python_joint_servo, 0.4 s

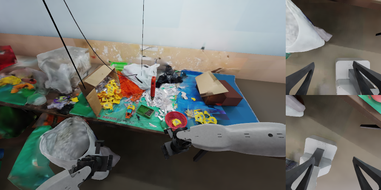R joints -73 -46 112 114 -134 -27 -59, 407 -104 152, 6 3 -100, 31 -95 -1, 89. L joints -22 56 -18 -127 88 39 -54, 357 284 148, 40 0 -92, -1 -100 0, 89. Torso joints -246. Base. Head 0 44. Camera 160 57 849, 71 1 -70, 1 -100 -1
right.servo_j([-1.271, -0.805, 1.947, 1.993, -2.344, -0.465, -1.032])
right.gripper.move(0.089)
left.servo_j([-0.381, 0.980, -0.309, -2.216, 1.532, 0.688, -0.947])
left.gripper.move(0.089)
torso.move(-0.246)
base.move(0.000, 0.000, 0.000)
head.move(0.000, 0.774)

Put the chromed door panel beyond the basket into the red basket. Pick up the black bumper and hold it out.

base.move(0.020, -0.006, 0.000)
